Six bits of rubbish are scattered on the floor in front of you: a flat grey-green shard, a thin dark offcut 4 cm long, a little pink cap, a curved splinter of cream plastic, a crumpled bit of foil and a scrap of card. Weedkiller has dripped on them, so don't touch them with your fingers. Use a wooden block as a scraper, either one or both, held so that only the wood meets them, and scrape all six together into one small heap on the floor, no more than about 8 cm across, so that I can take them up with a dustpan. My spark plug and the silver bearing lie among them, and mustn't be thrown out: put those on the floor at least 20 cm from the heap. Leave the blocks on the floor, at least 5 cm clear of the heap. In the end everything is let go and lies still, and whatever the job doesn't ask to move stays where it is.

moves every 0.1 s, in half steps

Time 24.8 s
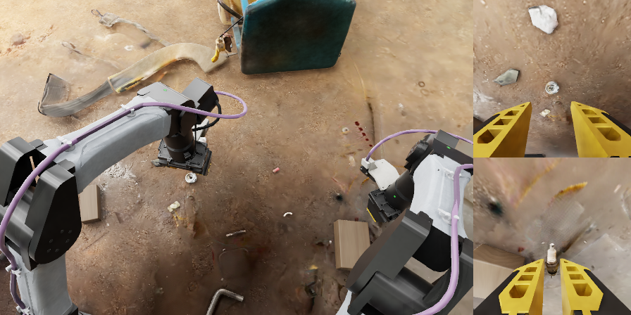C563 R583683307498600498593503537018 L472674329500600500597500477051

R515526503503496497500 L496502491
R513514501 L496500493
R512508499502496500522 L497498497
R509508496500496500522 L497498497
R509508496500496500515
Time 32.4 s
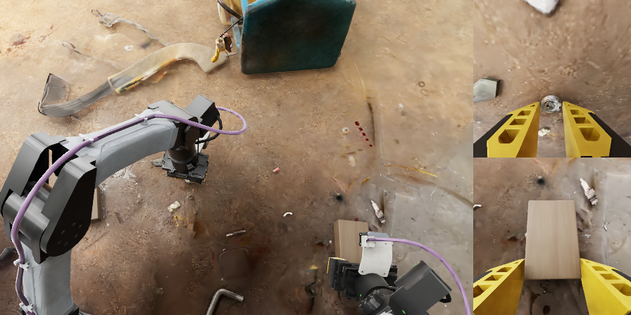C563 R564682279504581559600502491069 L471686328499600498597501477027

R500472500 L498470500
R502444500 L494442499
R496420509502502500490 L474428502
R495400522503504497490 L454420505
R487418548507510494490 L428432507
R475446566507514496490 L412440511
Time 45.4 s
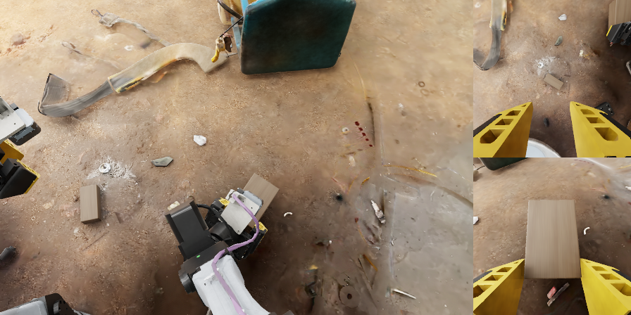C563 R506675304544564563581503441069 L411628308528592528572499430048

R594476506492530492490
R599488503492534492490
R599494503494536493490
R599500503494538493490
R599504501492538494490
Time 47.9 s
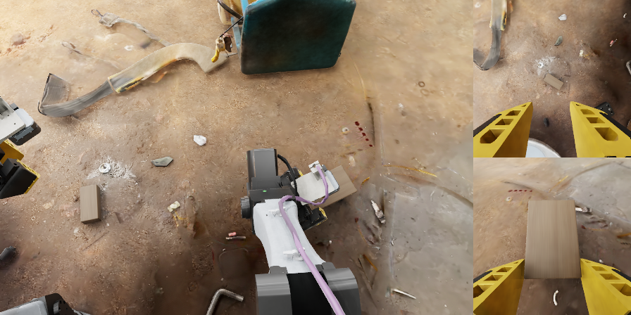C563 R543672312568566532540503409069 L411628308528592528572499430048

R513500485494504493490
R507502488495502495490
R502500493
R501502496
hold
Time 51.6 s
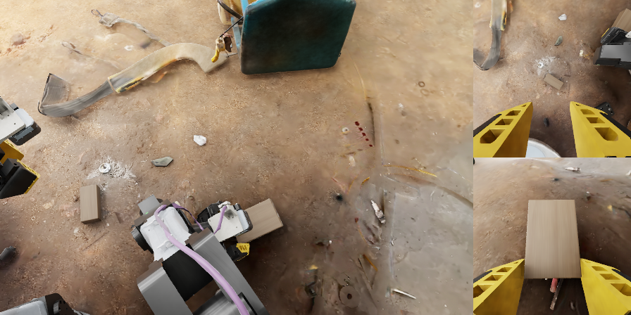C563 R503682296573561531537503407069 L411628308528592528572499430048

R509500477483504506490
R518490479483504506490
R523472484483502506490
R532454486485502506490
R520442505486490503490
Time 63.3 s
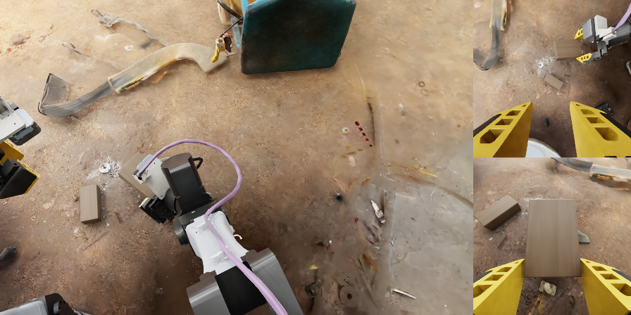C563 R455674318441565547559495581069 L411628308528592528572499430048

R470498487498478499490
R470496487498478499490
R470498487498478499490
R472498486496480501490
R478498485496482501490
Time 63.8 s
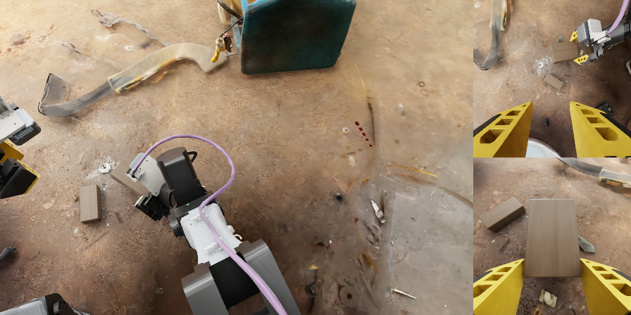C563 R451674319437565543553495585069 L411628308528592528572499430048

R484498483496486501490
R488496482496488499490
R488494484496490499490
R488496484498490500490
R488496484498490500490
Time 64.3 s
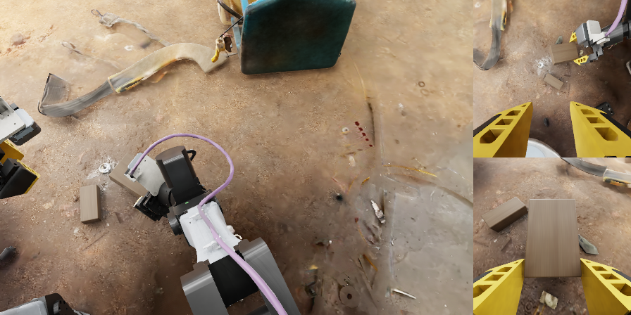C563 R451674319436566541550495586069 L411628308528592528572499430048

R490496486498492500490
R493496489498494500490
R497494495
R500494500
R500494502
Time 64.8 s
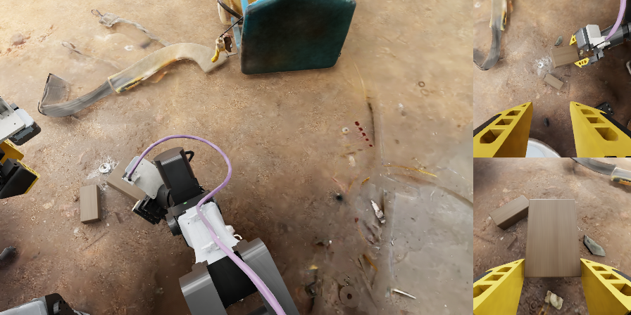C563 R450674317435566537547497588069 L411628308528592528572499430048

R500494502
R500494502
R500494502
R500494502
R500494502
R500494502
R500494502
R506514501500500500490
R510532498498500500490
R513542495
R514554490
R517566486
R521570487493500498490
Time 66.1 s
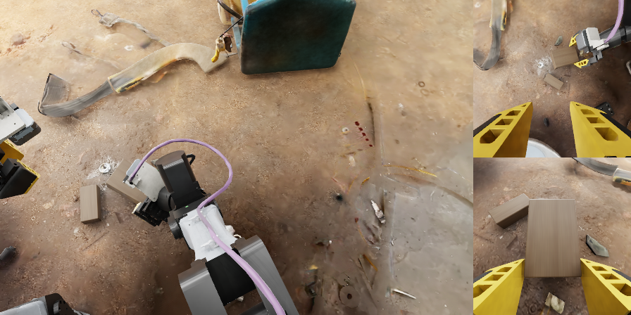C563 R450677316434565537546496589069 L411628308528592528572499430048

R527562485493500498490
R532554486
R540544480
R547540474
R556534468
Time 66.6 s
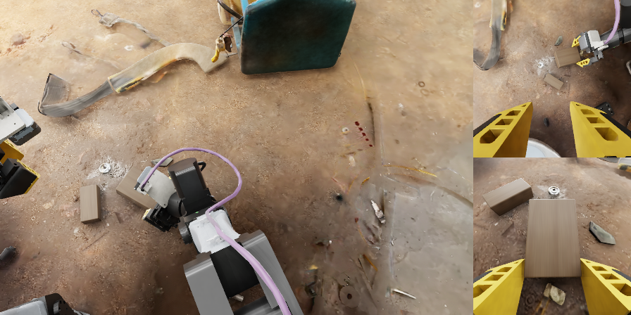C563 R454681314433565536546497589069 L411628308528592528572499430048

R565528462
R579528454495504495490
R585530451492504494490
R582528449493502496490
R580528448491500496490
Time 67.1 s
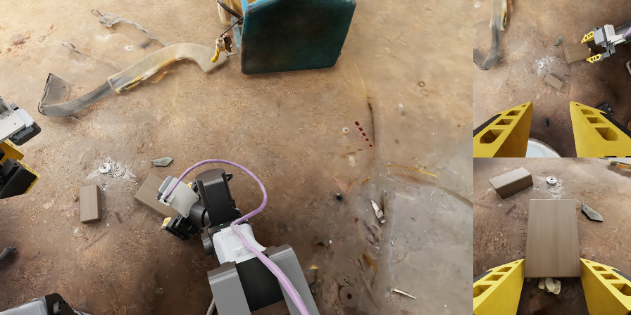C563 R466682310433564538547496588069 L411628308528592528572499430048

R579524444491500496490
R578526440488500495490
R577526436488498495490
R573524435489496497490
R566524433487496497490
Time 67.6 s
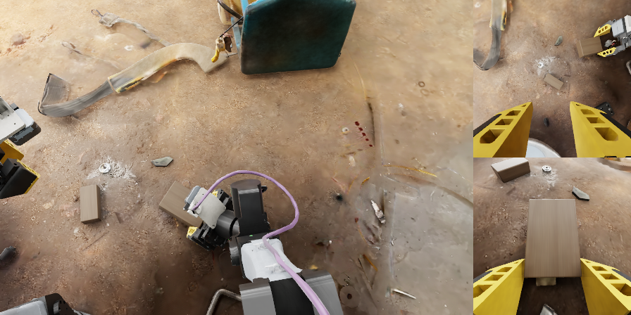C563 R479682305434564540548494587069 L411628308528592528572499430048

R560522432487496499490
R548522435487494499490
R541524439485494499490
R529522443486494501490
R524522445486496501490
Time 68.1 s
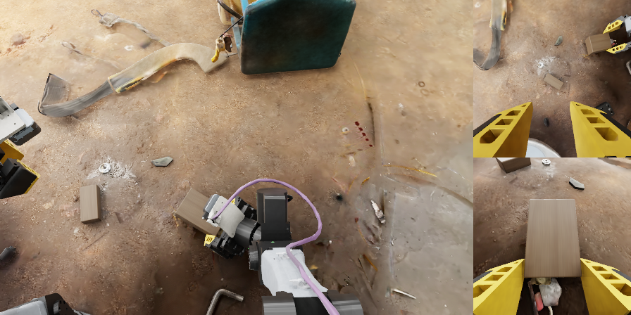C563 R489682300435564540548494588069 L411628308528592528572499430048

R512520450486496501490
R502516456486496501490
R490508465486498501490
R479500472486498503490
R473486482486500503490
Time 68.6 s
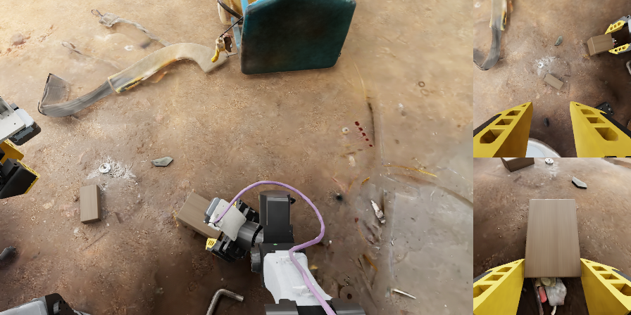C563 R489681298434565539546494589069 L411628308528592528572499430048

R469474489486500503490
R470456503488504501490
R471444515490508500490
R464462529487514499490
R458488541485518499490
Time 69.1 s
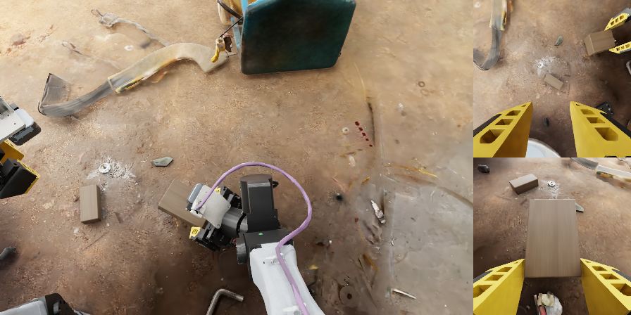C563 R480670303433563539544492589069 L411628308528592528572499430048

R454510548484520500490
R456526558481524498490
R456530566483526498490
R456522574489526498490
R455516579494526499490
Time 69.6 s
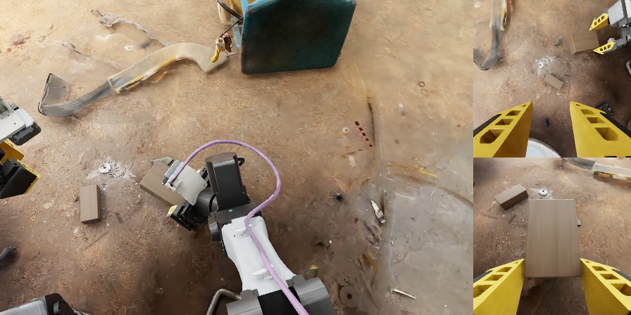C563 R469670314436565540551497586069 L411628308528592528572499430048

R457514578494526499490
R455516579494526499490
R455518579494524499490
R455520579494524499490
R457524576493524498490
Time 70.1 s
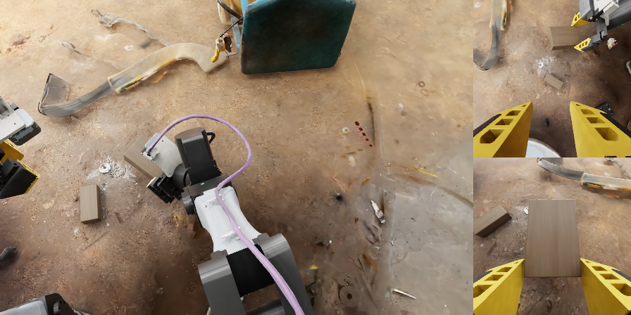C563 R458669329438564546558497582069 L411628308528592528572499430048

R458526574493526498490
R459530570491526496490
R478536544489522497490
R483540541488520495490
R487542538486520495490
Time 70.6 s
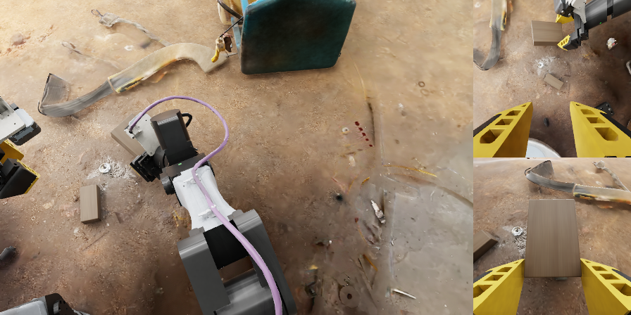C563 R449668341441563551564497577069 L411628308528592528572499430048

R484540543488518495490
R489540530488516495490
R493540520488516495490
R495542520488514495490
R495542522490514494490
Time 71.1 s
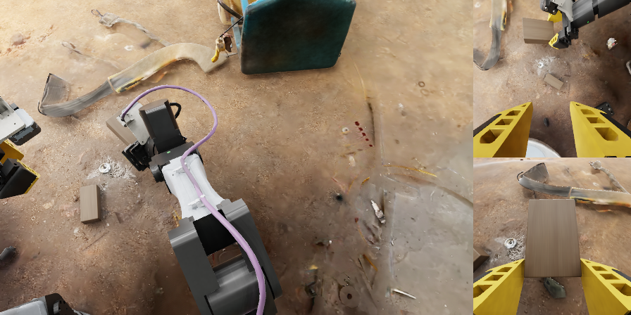C563 R444667347443564552567498575069 L411628308528592528572499430048

R496542519490514494490
R498542517490514494490
R498542517491512496490
R498540517491512496490
R500540516491512496490
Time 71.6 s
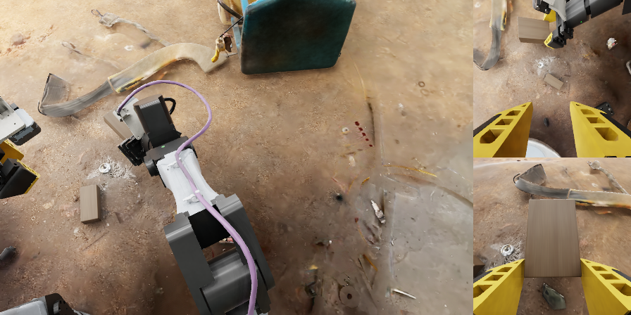C563 R442668349444564553568498573069 L411628308528592528572499430048

R501540512492512494490
R504540507493510496490
R507542504493510496490
R507542504493510496490
R507542504493510496490
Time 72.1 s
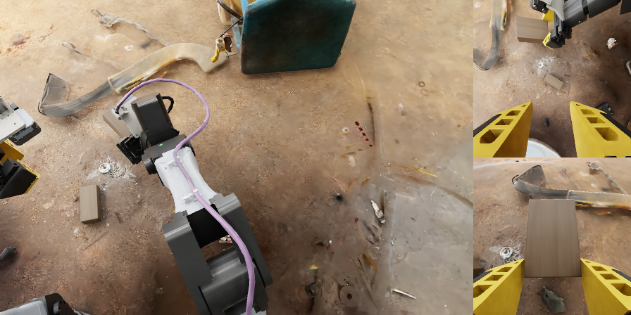C563 R441668350445564553569498573069 L411628308528592528572499430048

R509542504493510496490
R507538504493508496490
R505522503495506497490
R503506503
R499494502
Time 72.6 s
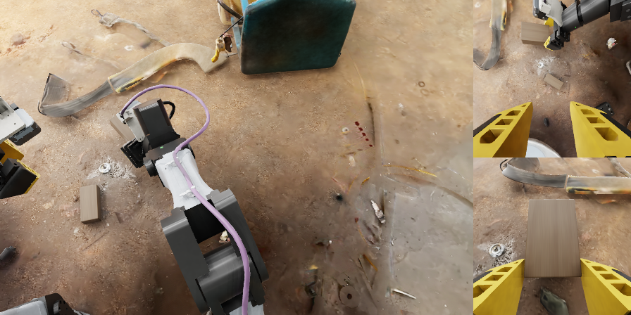C563 R443674350449568553572500570069 L411628308528592528572499430048

R499492502
R498494500
R498496499
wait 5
R504516499502502500490
R507536496502504500490
R508546492
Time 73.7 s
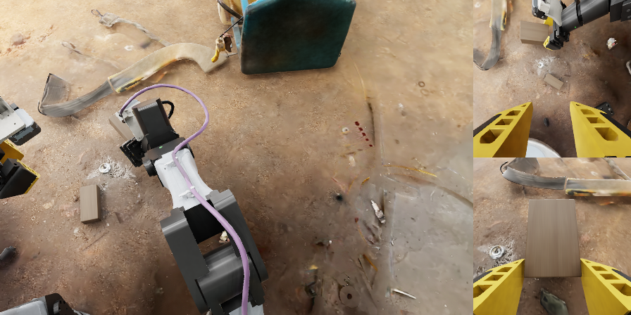C563 R442674351449567554572499569069 L411628308528592528572499430048

R511558487
R511560487
R512554489
R515546486
R520540483
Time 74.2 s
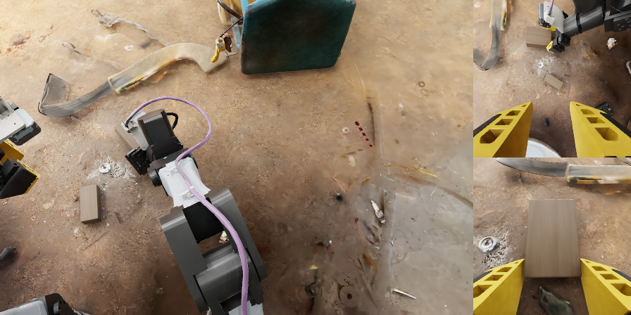C563 R444680348449567554572499569069 L411628308528592528572499430048

R529532474
R539528464
R549528449
R560530434490502494490
R573532427488502493490
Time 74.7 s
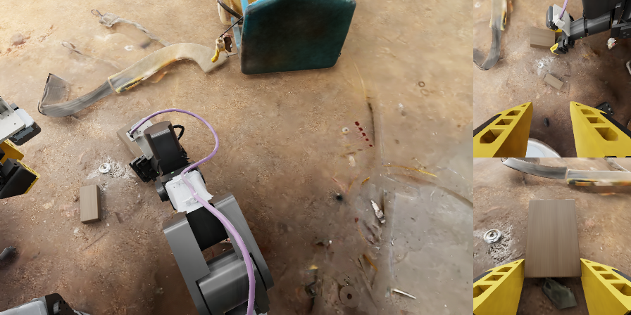C563 R446680345447562558573498569069 L411628308528592528572499430048

R580532423490502492490
R582534421490500492490
R581534419491498490490
R579534419491496490490
R579534417491496490490
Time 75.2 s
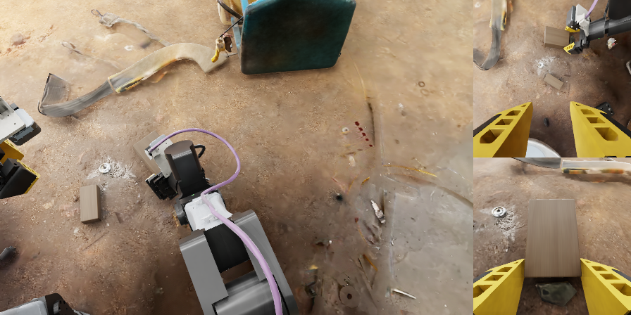C563 R457680334449563559574498567069 L411628308528592528572499430048

R576534416492496492490
R576534414492496492490
R576532414490496492490
R574532414490494492490
R573532412490494492490
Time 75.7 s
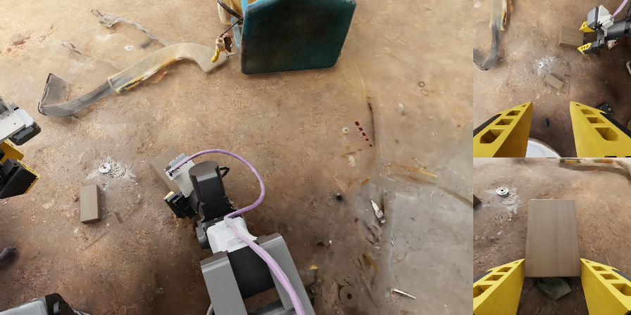C563 R470681323450563560575497566069 L411628308528592528572499430048

R571532411490494494490
R570530409490494494490
R570530409490494494490
R567530412488494495490
R563528413489494497490
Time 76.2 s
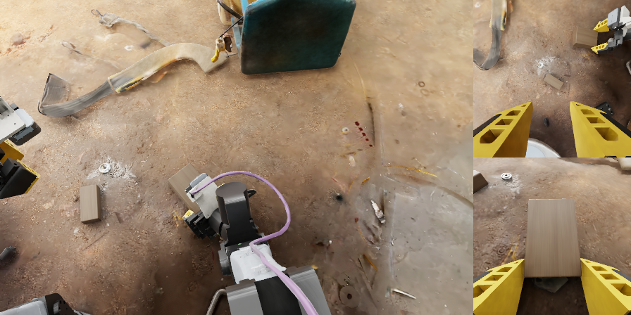C563 R481682312451563560575496566069 L411628308528592528572499430048

R554526419489494497490
R545526423489494497490
R535524432489492497490
R528524436489492497490
R521522443489492498490
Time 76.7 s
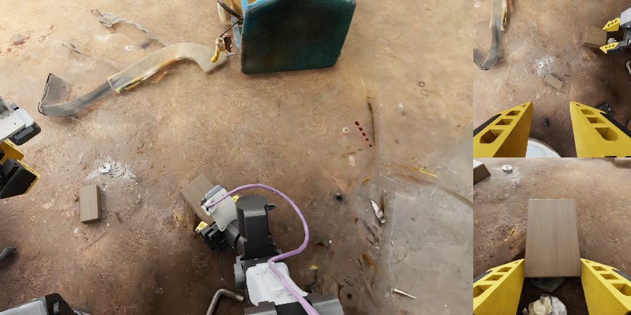C563 R489682306451564560575496566069 L411628308528592528572499430048

R514522447489492498490
R501512461489492498490
R491504471491494498490
R485492481491494498490
R482480492493496498490
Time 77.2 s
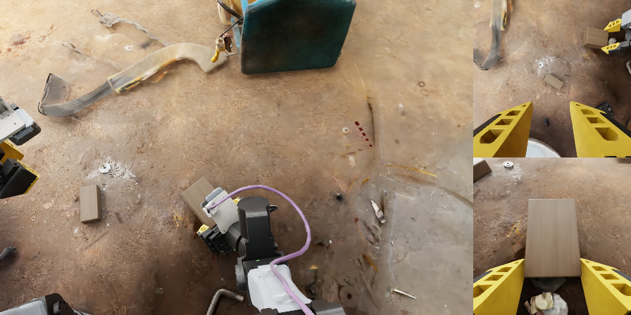C563 R489682304451566557574497567069 L411628308528592528572499430048

R479456499494496499490
R483434506
R520442499498508499490
R553464483495516497490
R580496464488522495490
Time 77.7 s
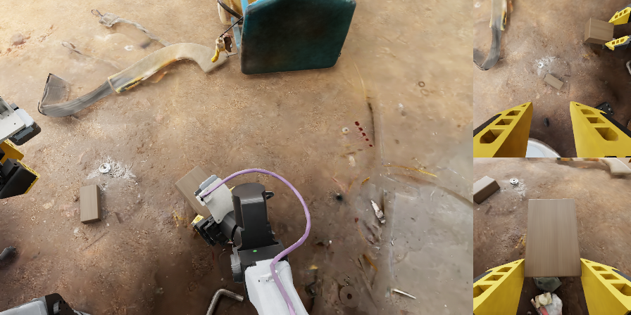C563 R489672307453566559576496565069 L411628308528592528572499430048

R597512460484524494490
R597520452484524494490
R592524447484520494490
R588522446486518493490
R586520448486516493490
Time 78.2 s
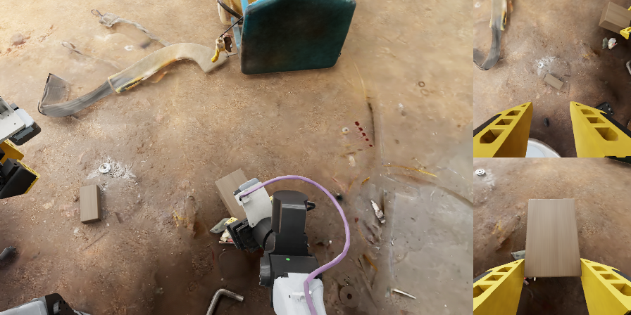C563 R508672303467571562587498549069 L411628308528592528572499430048

R582518447486514493490
R579520446486514495490
R576518447486512495490
R572516450489512497490
R541512457491504498490
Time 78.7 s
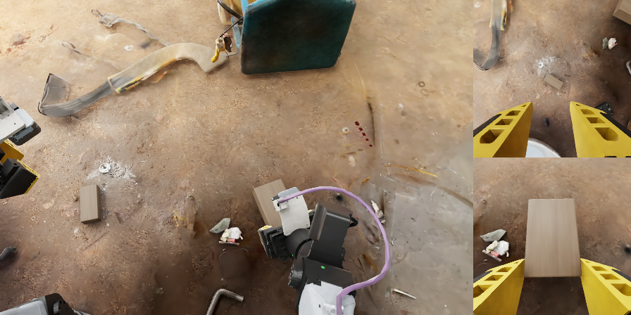C563 R527674298480577561594497534069 L411628308528592528572499430048

R534506463494502499490
R531502468494500501490
R538500470496502501490
R526496479
R515496484500498502490
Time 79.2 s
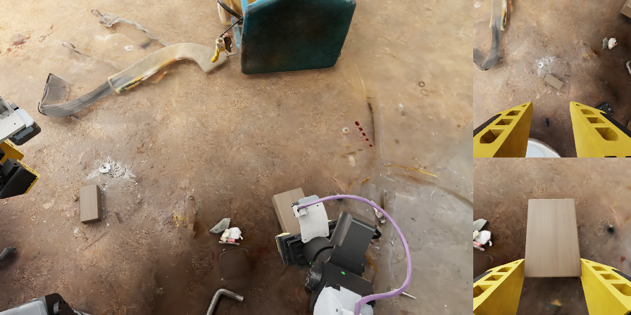C563 R536675294486580559596497528069 L411628308528592528572499430048

R511496485499496502490
R513498485499498504490
R511498485
R506500484499498504490
R504502485497496505490
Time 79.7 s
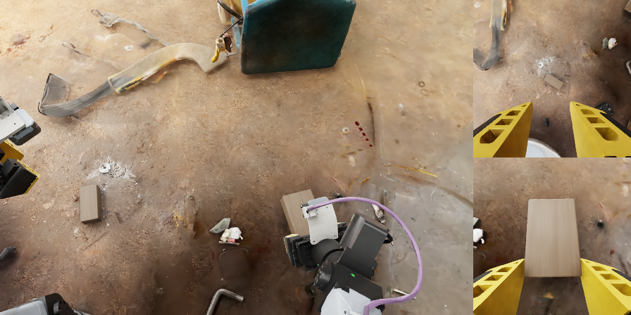C563 R540675293488580559597496525069 L411628308528592528572499430048

R504502485497496505490
R507502486497496505490
R499506488498496507490
R491508488498494507490
R487508489498494507490
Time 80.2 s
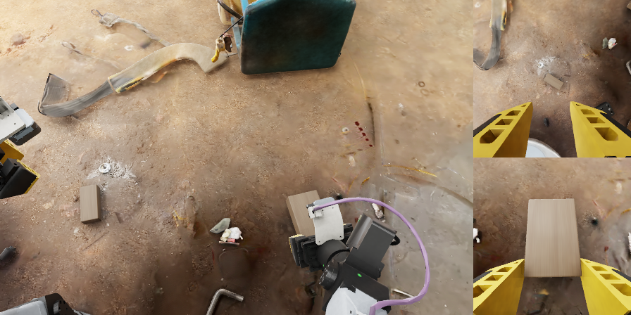C563 R542674292490581558597496523069 L411628308528592528572499430048

R487506489499494506490
R487506489499494506490
R487506489499494506490
R489506488498494507490
R489506490497496505490
R492506492
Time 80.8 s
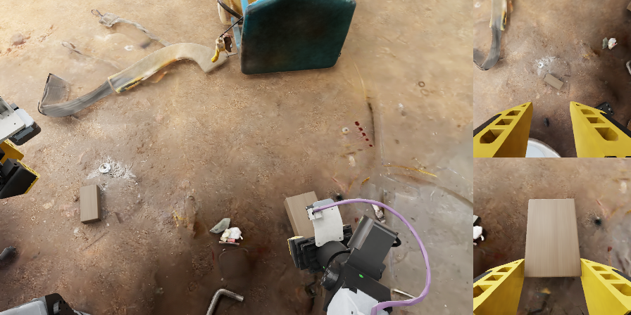C563 R542674292487580558597498525069 L411628308528592528572499430048

R495504495
R497504497
R497504497
R499504496
R500504498
R500504498
R500504498
R500504498
R500504498
hold
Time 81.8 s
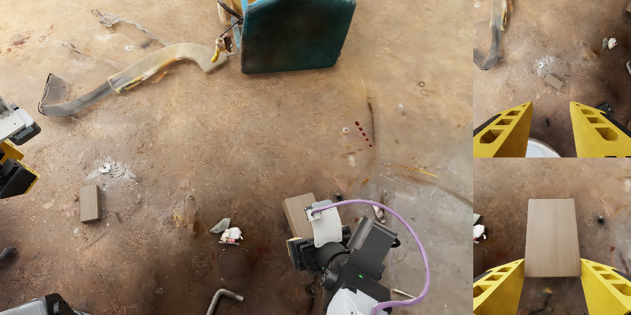C563 R541675291486581557597499526069 L411628308528592528572499430048

hold
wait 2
R502514500507500502490
R504530499515500503490
R504534501513500503490
R507522511514498499490
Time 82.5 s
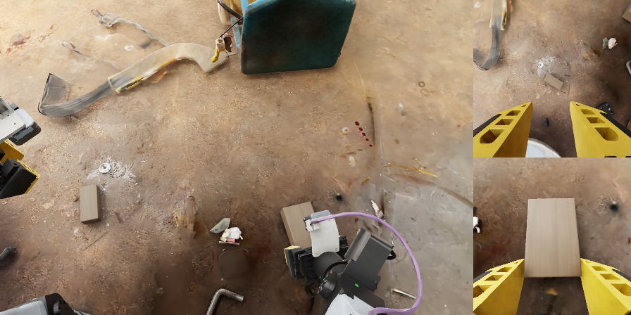C563 R540681288484580558597502524069 L411628308528592528572499430048

R510498524516496496490
R507494519511496495490
R506492515509498496522
R505492511507498496522
R502492510506498499520
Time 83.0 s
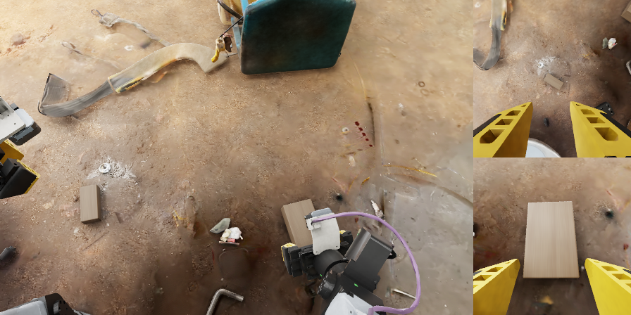C563 R541681290485577561597499525089 L411628308528592528572499430048

R501496506
R501498504
hold
R502472501
R502444500
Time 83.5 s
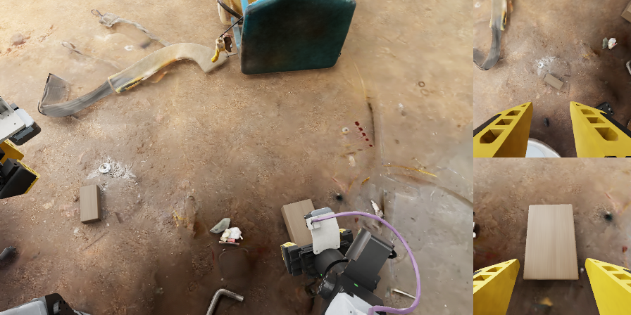C563 R541680291484577562597499526090 L411628308528592528572499430048

R503414497
R505394497
R504396481
R499410463495500503500
R496418451491500504500
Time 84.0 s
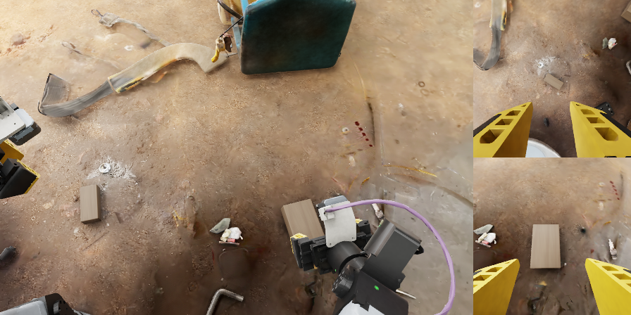C563 R544662291486575565597496525090 L411628308528592528572499430048

R496420448491500504500
R490442459493498506500
R487468470493498506500
R483488480493496506500
R488490484495498503500
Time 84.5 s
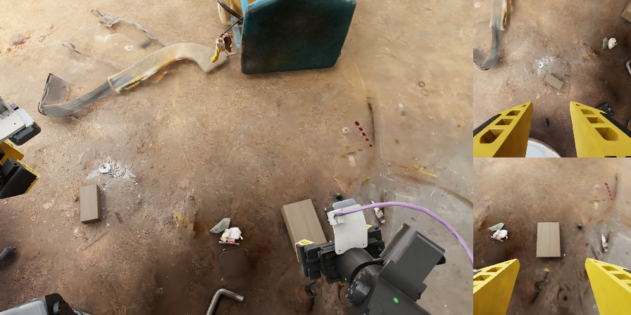C563 R544655286485576563597498526090 L411628308528592528572499430048

R492486492
R494484493
R497484497
R498486499
R500492498
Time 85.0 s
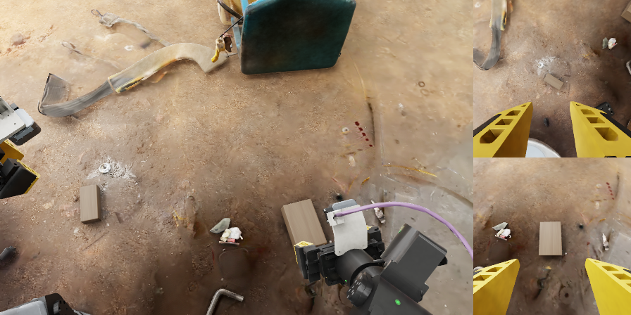C563 R543654285484577562597499526090 L411628308528592528572499430048

hold
hold
hold
hold
hold
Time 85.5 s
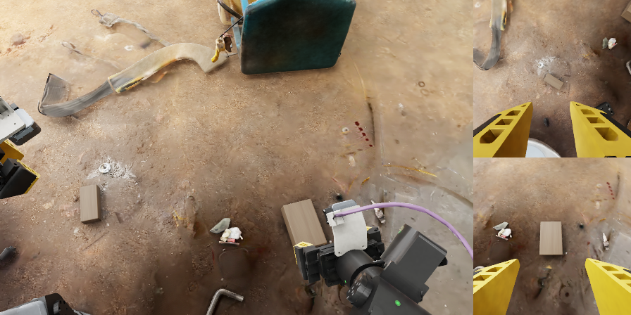C563 R543653285484577562597499526090 L411628308528592528572499430048

hold
hold
hold
hold
hold
